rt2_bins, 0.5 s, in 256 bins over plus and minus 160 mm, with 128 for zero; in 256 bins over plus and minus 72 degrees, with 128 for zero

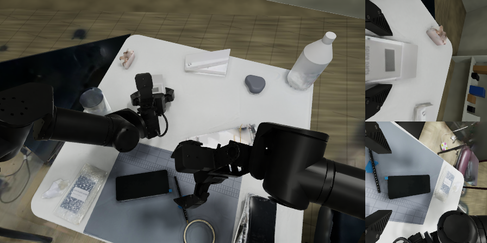R 316 84 114, -21 56 -80, 92 38 3, 108. L 631 272 15, 70 34 -63, 44 -90 0, 97. Camera 172 10 759, 44 14 -89, 30 -95 0

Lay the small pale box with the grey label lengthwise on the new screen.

0 128 128 128 128 128 128 0 128 128 128 128 129 128 83
